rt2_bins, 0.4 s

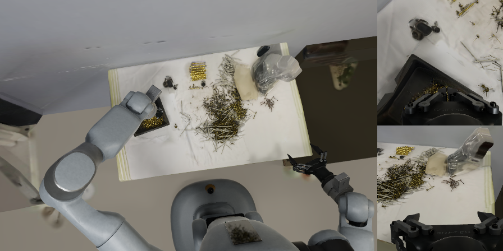R 290 -342 149, 75 22 -62, 28 -96 -1, 102. L 548 214 80, 16 -16 -97, -70 -72 0, 4. Camera 276 117 1230, 16 -2 -99, -14 -99 0

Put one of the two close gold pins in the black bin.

0 128 128 128 128 128 128 0 130 149 108 129 128 104 255
